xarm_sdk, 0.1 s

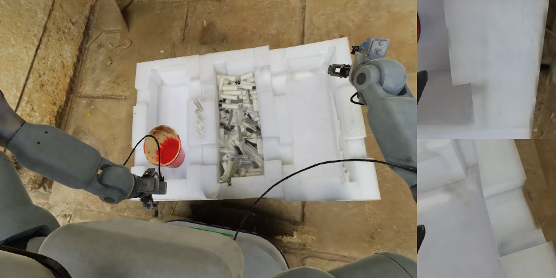R 637 -410 280, 55 -2 -83, -6 -100 -2, 101. L 152 221 218, -1 2 -100, -99 -16 0, 100. Camera 163 -175 1110, 22 24 -95, 14 -97 -21
right.set_servo_cartesian([637.5, -410.3, 279.6, -178.6, -33.5, -4.1])
right.set_gripper_position(850)
left.set_servo_cartesian([151.7, 220.8, 217.6, 179.7, 1.3, -80.9])
left.set_gripper_position(839)

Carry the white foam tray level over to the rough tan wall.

right.set_servo_cartesian([676.8, -426.5, 273.5, -180.5, -24.6, 2.2])
left.set_servo_cartesian([153.0, 225.3, 216.7, 179.9, 1.8, -80.9])
left.set_gripper_position(850)
